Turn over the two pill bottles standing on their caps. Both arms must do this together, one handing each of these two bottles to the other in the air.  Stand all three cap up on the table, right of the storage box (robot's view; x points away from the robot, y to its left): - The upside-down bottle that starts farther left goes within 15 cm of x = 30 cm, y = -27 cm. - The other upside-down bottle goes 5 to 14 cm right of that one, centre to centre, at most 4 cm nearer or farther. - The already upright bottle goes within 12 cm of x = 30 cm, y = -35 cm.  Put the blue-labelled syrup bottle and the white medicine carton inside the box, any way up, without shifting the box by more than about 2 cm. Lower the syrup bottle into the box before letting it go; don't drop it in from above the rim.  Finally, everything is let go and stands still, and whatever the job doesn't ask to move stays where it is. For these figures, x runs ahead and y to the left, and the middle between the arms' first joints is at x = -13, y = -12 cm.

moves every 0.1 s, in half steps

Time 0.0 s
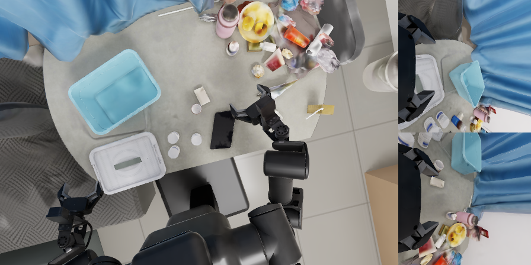C595 R540711264452558566581501559107e577703154 L399713186495559581600500506107e445682072

L523502516500504500494
L544504533501506501494
L573504555504518502489
L592506567506528500492e416498504
L606506576507536499489e395508519
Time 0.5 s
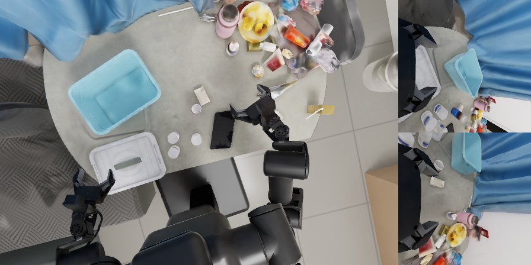C595 R540711264452558566581501559107e577703154 L414714198505557582600502492094e435684075

L613512575506540500493
L614510579501540501490
L616510578497540503493
L613504581497540503489
L614504579496538504492
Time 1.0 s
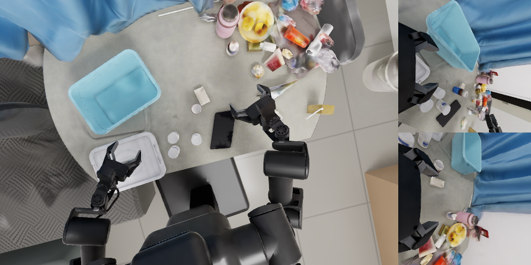C595 R540711264452558566581501559107e577703154 L443718217532559574591502459080e412695098

L617504579494538505489
L620504577491540505493
L620504571490540507489
L622506567488540511492
L624510563488540511495
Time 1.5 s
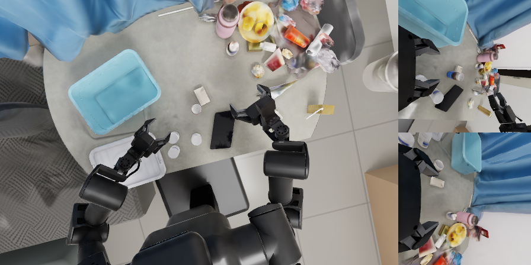C595 R540711264452558566581501559107e577703154 L473721234550569553572501431065e409702141

L622512561490538512500
L607520551493532510500
L592524543495526507500
L565528532496514504500e523478563
L549524526499506501500e521486540
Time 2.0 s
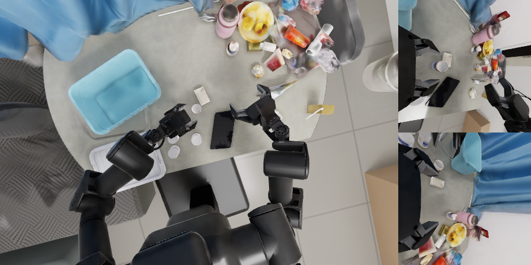C595 R540711264452558566581501559107e577703154 L497726245556574537555500417064e416697167

L522514515
L508506503
hold
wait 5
L511512512
L523524522
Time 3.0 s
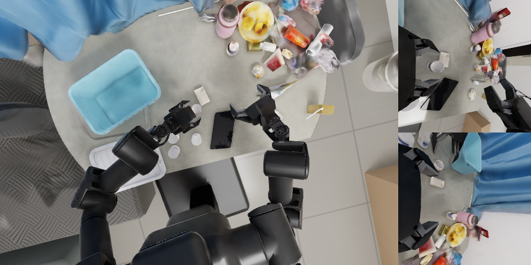C595 R540711264452558566581501559107e577703154 L500729247557574537555500416064e418697170

L521542514
L511552506
L501550499
Re517492501 L499540496
Re517492501 L499522496499500501460
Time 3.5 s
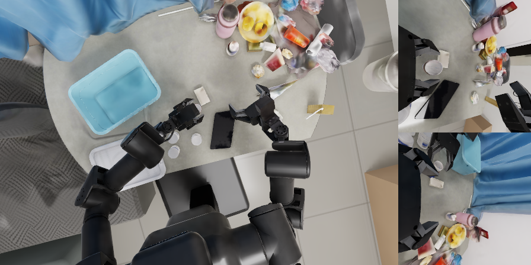C595 R539711264451558566581501559107e578703154 L503739249556574537555500416059e420698169

R507500502 L499510496499500501460e493496504
R503500500 L499502499500500500460e493494504
L497502500500500500463
L499502499500500500463
L499502499499500501463
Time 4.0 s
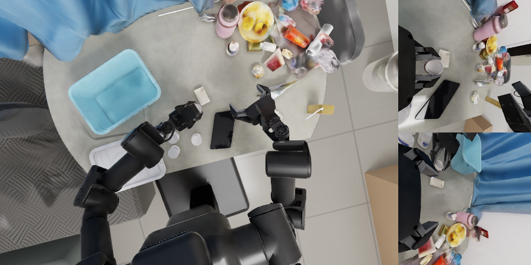C595 R539711264452558566581501559107e579703154 L503739249556574537555500416038e419697170

L496474498
L494448500
L498410507506500495490
L498392507507500490490
L491374508512500483490
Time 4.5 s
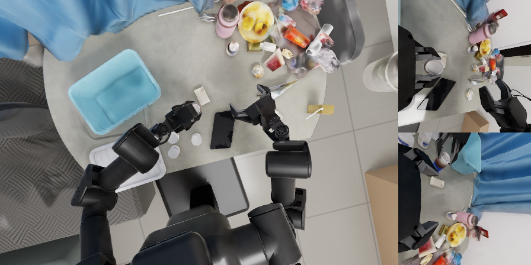C595 R540711264452558566581501559107e579702154 L501722249558572538555500416038e418695172

Re517492501 L485362511516500477490
Re518492499 L465366516516498477490e456480497
R504502502 L451374518515498478490e449476498
L417394534512498486490
L400416536506500495490
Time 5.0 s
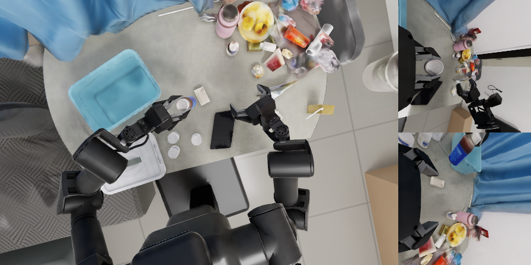C595 R540711264452558566581501559107e581702154 L489693253570557544554499416038e407689172

R477518496496502498488 L378452545
R455536493493504495488e495504510 L371476546
R421552486488504492478e479514525 L365494546
R410564482482506489485 L367494545
R395570480481506491479 L370506545
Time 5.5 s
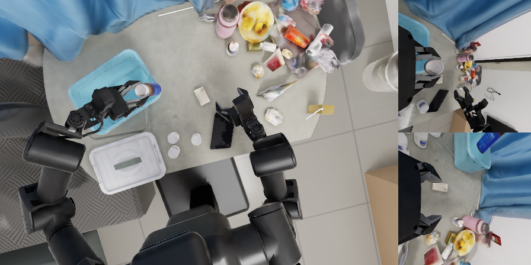C595 R526724262462569562585500552082e574705159 L457688264570556545554500416038e390678167

R393576482481508491486 L372520542
R406580484482506492485 L398564532494498508490
R421582486483506494491 L421598524491498514490
R452572490490504495495 L464624509485500519490
R468556492e500500494 L484632501482498525490
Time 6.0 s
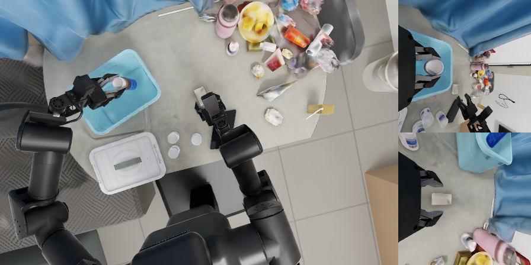C595 R509743259471578556588500547065e559710162 L437710270561567542555501417038e388676165

R490534493e516498499 L504622496487502518490e531530515
R502514496 L503612497490502512490e534534510
L504596496493500504490
L503578497
L500558497
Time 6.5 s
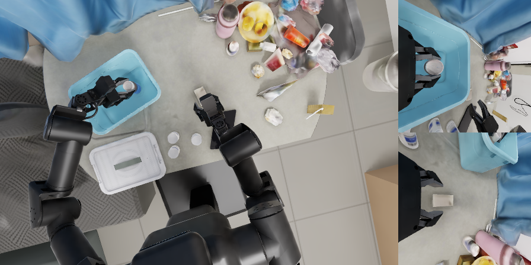C595 R508746258471578555588500547065e561709162 L437734270556574537555501416038e394682167

Re515498513 L502544496
Re515498513 L501520499
R507500505 L500506497
hold
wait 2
R501522504499502499500 L501502499499500501523
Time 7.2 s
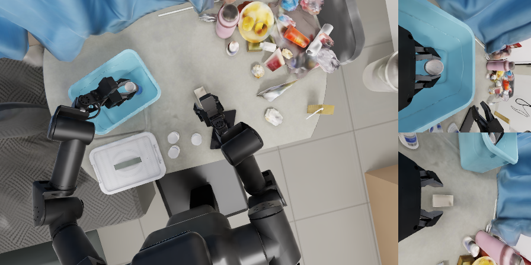C595 R508747258471578555588500547065e563709163 L437738270556574537555500416039e395683167

R504546507 L501502499499500501523
R501562504 L501500499500500500519
R503570500 L501498501500500500505
R500560494e530494505 L497484500
R499546493e531494510 L494470497
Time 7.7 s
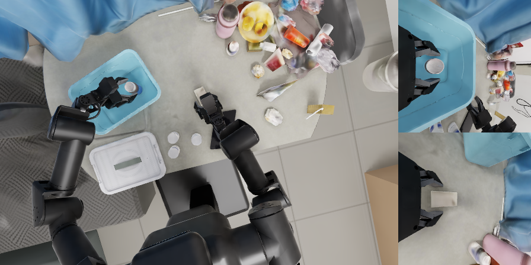C595 R509760260472578555589500546065e567708163 L437738270556575536555500416059e395683167

R503524497499500499460 L492450497
R499508496499500501460 L489442497
R496500498500500500460 L489432497502504493500
R499502499500500500460e515496510 L489426494499508487500
R499500499500498500460e519496512 L495422488498510480500
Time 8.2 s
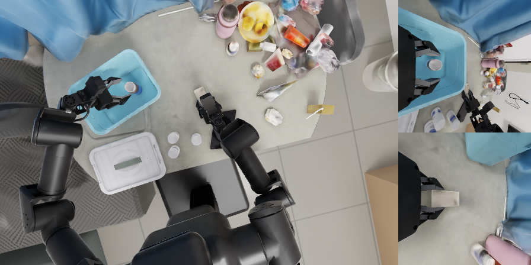C595 R509763260472579555589500545043e570707164 L435722267562571533551495414059e390678166

R500500500500498500460 L505418485498514477500
R497470500 L522430477497514476500
R496440498 L535436473498514474500
R495404507503490506490 L552454465498516474500
R494390505502482511490e535490538 L559468464495516474500e514524492
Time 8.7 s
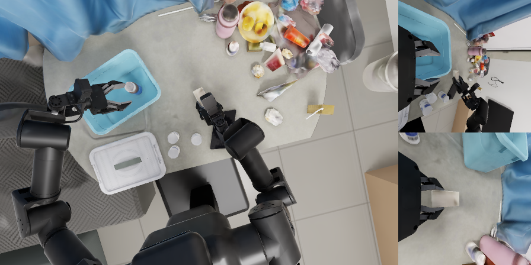C595 R508750258466579551586504551043e573706167 L444707260581556521536482408059e389677165

R498394510503468521490e580470551 L567480460495516474500e521532494
R501406510503454527490 L569486463495514474500
R503414506505450526490 L565490464495514474505
R494416500503450527490 L559488467495514477505
R482428489500450527490 L549492471496512481505
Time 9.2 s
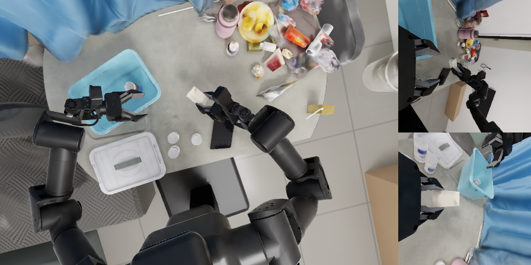C595 R504726257429564529553522582043e594694181 L460703251592538508519472406064e393684164

R472436488500452527490 L545492475499510484500
R453450478502450528490 L536494480499506490500
R442462472502450528490 L529494484
R433472466499450528490 L516494491
R430474469499450528490 L507496496
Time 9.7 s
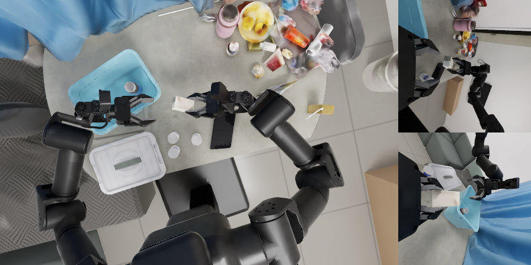C595 R491714250409541490503530595043e598688193 L467702247594532504514471405066e395686163

R436482472499462520490
R441484478499474514490
R465488486500486508490
R487496495
hold
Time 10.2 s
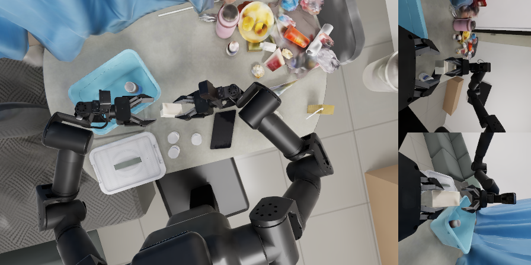C595 R482712246409533476486530594043e591690199 L467702247595532504514471405066e396687163

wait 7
L523514498
L547526498
L554530494499502499495
L544526495500502500495
L523516498500500500460
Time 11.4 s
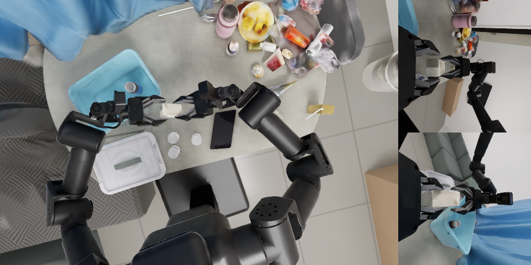C595 R482712246409533476485530594043e591690199 L476707247595532504514471405062e400690164

L507508499500500500460
L500504500500500500460
L500502500499500501460
L500502500499500501460
L500502500500500500460
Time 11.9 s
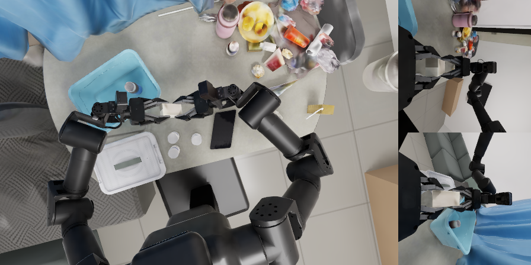C595 R482712246409533476485530594043e591690199 L477707246595532504514470406043e400690164

R500500500500500500516
R500500500500500500516
R500500500500500500514
R500500500500500500505
hold
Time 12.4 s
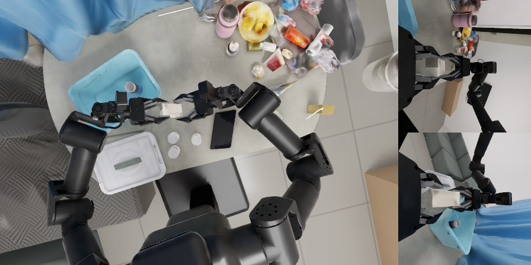C595 R482712246409533476485530594058e592690199 L477707247595532504514470406043e400690163

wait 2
R527492505 L477490499
R551484510501498499500 L455478501
R541510492516480491505 L426470509500494508490
R517536465527462485505 L412472514501488516490
R493550452528456483505 L395478519505482512490
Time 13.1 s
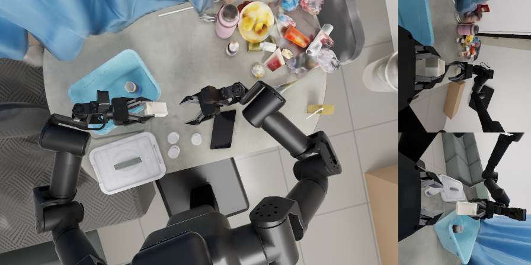C595 R488715242417543464469519593062e594686202 L462703248592537509521471407043e393685161

R481552453528456483500 L383484521508476506490
R474550451526454484500 L375494521505478520490
R474548451526454484500 L372498521501480537490e465464486
R474548451529454484505 L372494523500484547490e466452502
R472546449529454484505 L378492521498488551490
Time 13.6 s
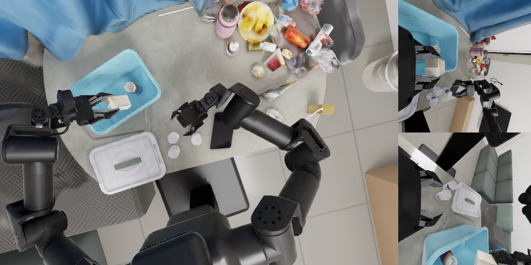C595 R483728229445566449435503576066e586686211 L430704253575561525543483412043e384677157

R471546448526454484500 L396526517497490555490
R471544448526454484500 L415556514494490555490
R473538454517470489500 L452578504487492553490
R476532459509486495500 L477580502484492553490
R490520477 L500594500481498547490
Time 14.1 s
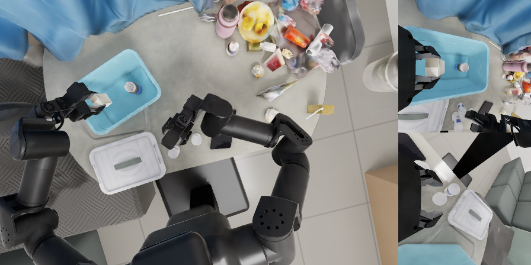C595 R477738218466579449417500556068e576689215 L413721255534591522555499417043e383670163

R496504490 L504610499477502540490
L502610496483502526490
L500598497490500515490
L497582497493498507490
L502570496e526536498
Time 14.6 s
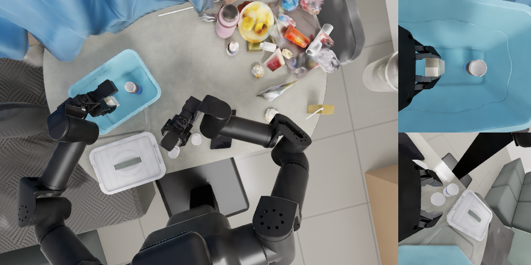C595 R476738217466579449417500555068e575689215 L414745255517598512555500416043e390675171

L497550497e519530494
L502538496
L499516501
L499504501
hold
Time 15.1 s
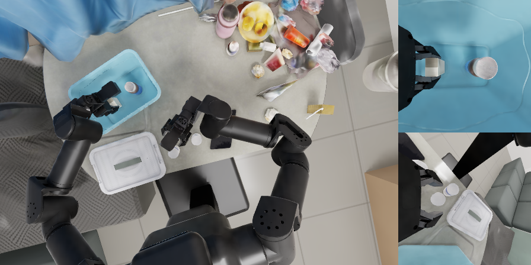C595 R476738217466579449417500555068e575689215 L414752255517598511555499417043e393679170

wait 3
R499518499 L500500500503500500519
R497536497 L500500500501500499519
R499546493 L501500499500502500516
R499548493 L499500499499500501505
R499540496 L497468497
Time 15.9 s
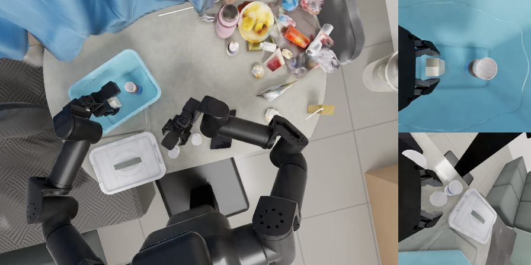C595 R476747217466579449417500556068e574691214 L414751255517598511555500417060e392678169

R500530497 L497436497499500499500
R500516500499500501460 L493398501507502490500
R500506497499500501460 L493378498513500482500
R500474500500500500460 L495364494516502477500
R500444503500500500460 L506362489518504472500
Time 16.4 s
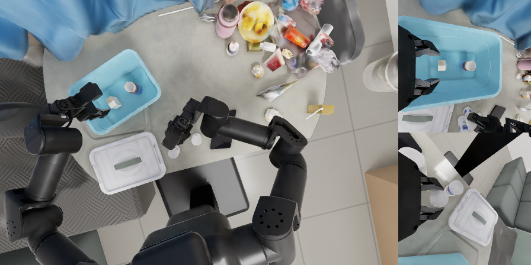C595 R476749216466579449417500556044e574691213 L413727254529594517554499416061e384672164

R511428536501514501460 L541394462516508477500
R523430563501530501460 L577430434512510481500
R536454586500548500490 L604476418508512482500
R542474592500558500490 L607502415509512481500
R549490597500560500490e545496466 L610526409506514480500e521562431
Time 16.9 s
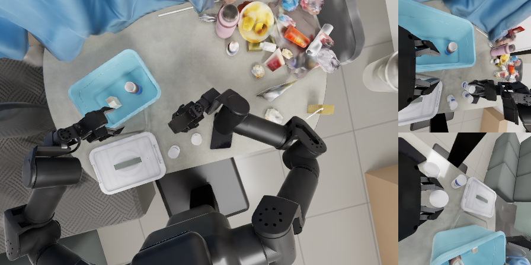C595 R484735235450579465443500582044e585686212 L434712237549583525546500411061e381676149

R546494597501560501490e532504464 L607534409506512480500e528564427
R547498595500562500490 L607548412505512485500
R547498595500560500490 L604558412502512490500
R546498597499560501490 L602564413499514496506
R546496597499562501490 L601570412497514500506
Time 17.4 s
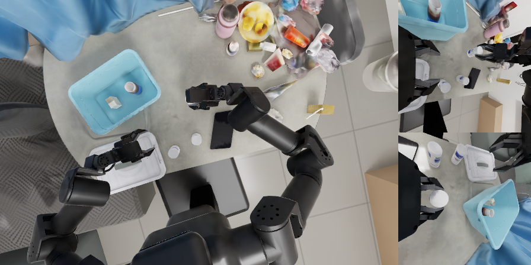C595 R496735261439579498497500600044e589688205 L459725217558578524537501407064e387687135

R546500597500562503490 L594566419499512499506
R543500596500560503490 L588562421499512493500
R543518591499560501490 L569550436500508494500
R541530588499558501490 L553540448
R526548558499538501490 L531520471
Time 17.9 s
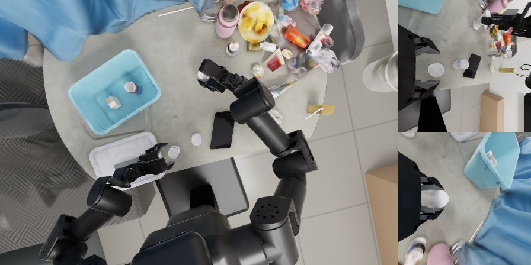C595 R507739283446579528545499589044e581696201 L475737204560577522532502405068e392692128

R513558534500520503490 L512506486
R507554513499508501490
R504544502
R500520500
R497508497
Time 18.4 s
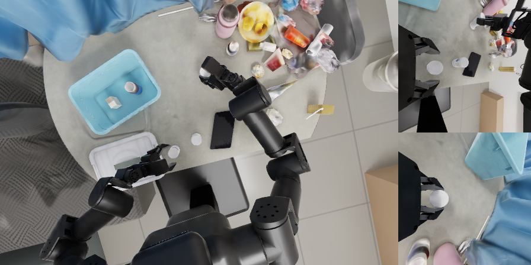C595 R509750287448579532552500585044e577699199 L477738202561577521532501405068e393693127

hold
hold
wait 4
R500500500500500500526 L506518500
R500500500500500500526 L508534500
R500500500500500500523 L506548500
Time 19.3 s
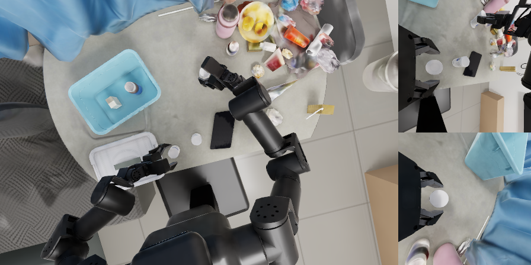C595 R509750287448579532552500585062e577699199 L478741202561576521531501405068e393693127

R500500500500500500507 L503550500
R501478499 L501542499
R503458497 L501532499
R503440500502504517500 L500518500500500500460
R504438499500510533500 L499508501499500501460
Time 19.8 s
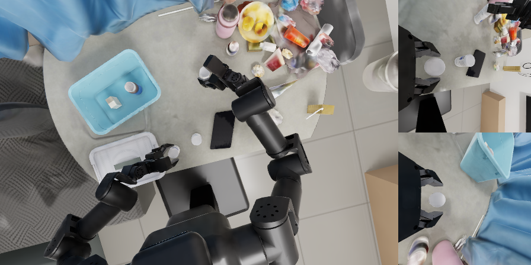C595 R508741287442574533554504584068e578699197 L479749202561576520531500405050e395694126

R509456492496514539500 L499504501499500501460
R506466492494516544500 L499502501500500500460
R505472487494518544500 L499502501500500500460
R505470485493520542500 L497502500500498500460
R502470479486520541500 L499472501
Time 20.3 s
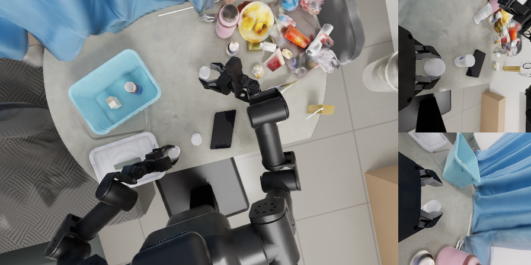C595 R508731284423550540559531575068e573705183 L478749202561577520531500405044e395695125

R502468476482520539500 L499444501
R500466473479520539500 L501428510492486480490
R498468469476520536500 L500432511483472464490
R498472466475520534500e470510459 L494444517479464460490
R497474465476518536500e473506457 L496450520480464458490
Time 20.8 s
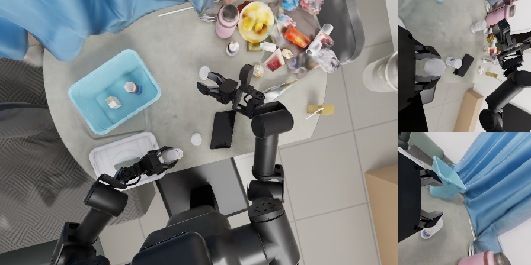C595 R506723276416531545553565555068e562709172 L479733203575562523545478414044e400697119

R501484463476518533500 L495456524480462458490
R497484462475520534500 L495460527478462458490
R496482460475518537500 L493462534478464458490
R502492458473516533500 L493466539478464458490
R497496456469510531500 L493472542478462458490e607536488
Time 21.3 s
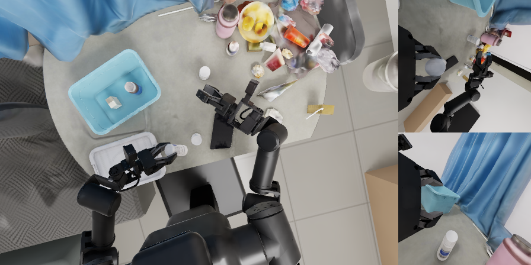C595 R504717266416514552533589530068e559709160 L480722211584537539554443438044e419705112

R495494453466504531500e523490460 L495474545479462457490e611530496
R493492454466498531500e521492472 L495480548478464455490
R492496453466492531500 L494484549476464457490
R489490450473492530500 L495486551478464458490
R492486450476494527500e525488466 L497484549478464455490e570502508
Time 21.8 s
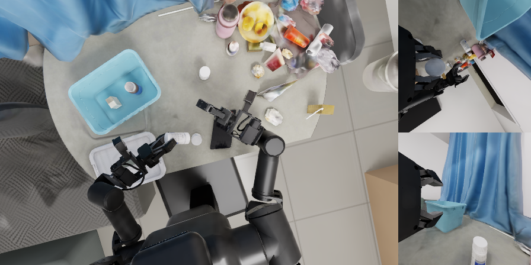C595 R501712254412501547504600505068e561708153 L480716223578514561540414468044e446709113

R490490452485496516500e537482460 L495486548478464455490e522496491
R490498454494496503500 L493494545478466458490
R493494471 L501492543476468457490
R496496490e536488491 L505488544478468455490e511492479
R499498496e547486498 L507488543483474464490e502496490
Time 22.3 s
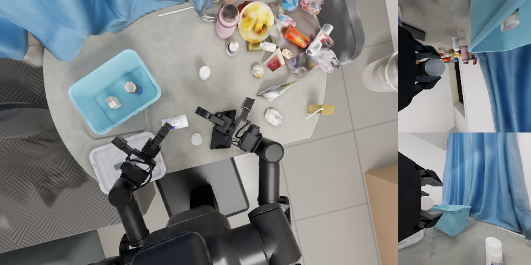C595 R500710248411500546500600500068e568704147 L477712236557501582509401495044e451708110

R497502491 L513488540485482473490
R499502496 L509490524492492486490
Re514496501 L507494507e494502503
Re513496499 Le489502500
R499500496
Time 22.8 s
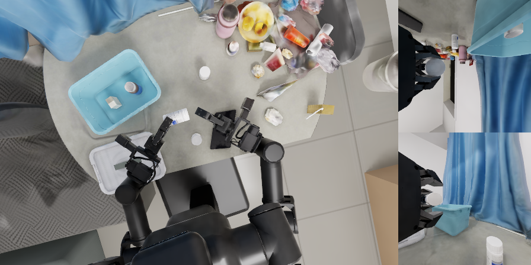C595 R500711248411500545500600500068e572703147 L479711240553501585500400500044e451708110

R499498496
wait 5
R483498494
R467500487
R457500483500500500495e506494489 Le465502494
R454500483500500500495e519490491 Le454502494
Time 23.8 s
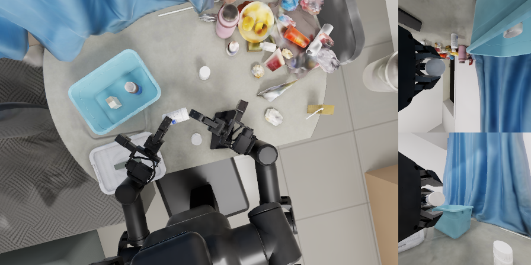C595 R493710245411500546500600500066e571703146 L478711240552500585500400500044e448708110

R460502480 L504502499
R469502485
R486500494500500500460e514496501 Le473500498
R496500498500500500460e520494504 Le475500496
R499502499500500497460
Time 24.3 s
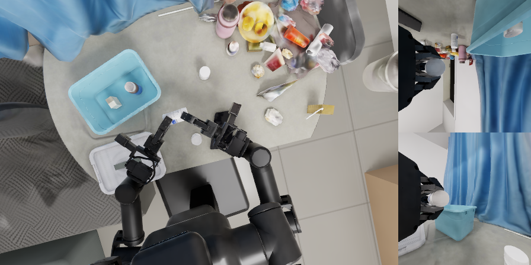C595 R488711243411500545500600500044e574702145 L478711240552500585500400500044e442708110

R499502499499500499460 L503500497
R499502499500500500460 L503500497
R499502499500500500460 L503502497
L504502499500500500515
L504502499500500500515
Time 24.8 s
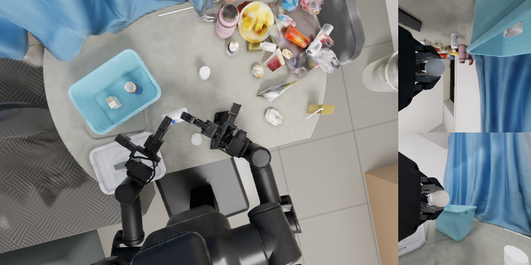C595 R488711243411500545500600500044e574702145 L479710240552500585500400500049e442708110

L503502497500500500513
hold
hold
hold
hold
R521502508505496493490 L476504489503504509500
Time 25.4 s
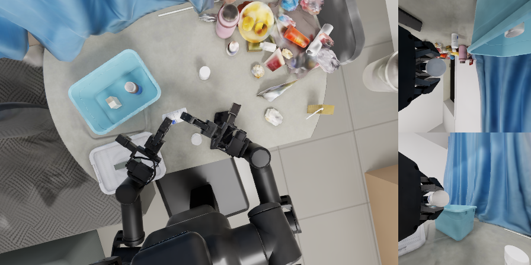C595 R488711243410500545501600501044e575702146 L478711239553500585500400500058e440708110

R545504516510494485490 L451504480504508516500
R547512530522492468490e575482551 L463514475509518533500e402488498
R531520531530488459490e570482563 L493522471512526546500e401486508
R507522529533484456490 L519526474514528550505
R493524528533484456490 L532522479514528550505
